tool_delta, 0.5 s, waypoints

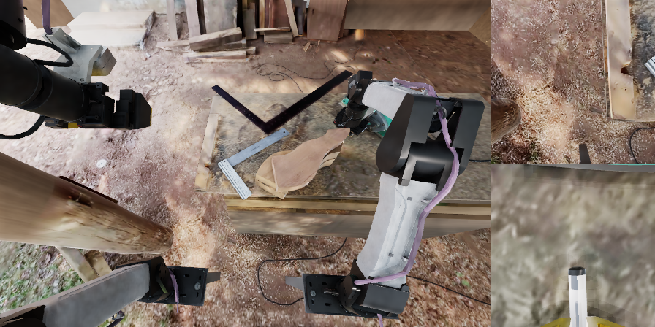R 380 528 463, 31 92 24, 63 -1 -77, 6. L -249 236 246, 4 87 48, 100 -2 -4, 94. Camera 545, -2 85 52, 100 3 0

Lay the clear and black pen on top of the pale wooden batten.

R515437431511500487494 L500500500
